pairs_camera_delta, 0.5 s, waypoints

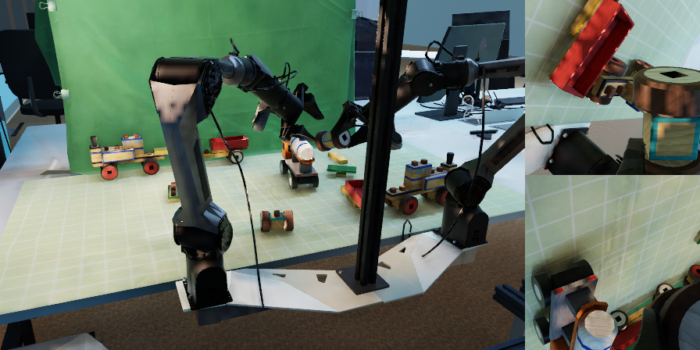R 193 -91 1014, -66 52 55, -75 -37 -55, 51. L 120 -116 1019, 69 44 58, 32 -90 30, 54. Camera 499, 0 -93 -36

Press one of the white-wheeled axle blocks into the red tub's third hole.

R: position x=+0 y=+0 z=+0 grip=-11 | L: position x=+13 y=+4 z=-9 rotation rx=-2.0 ry=+3.5 rz=+0.4
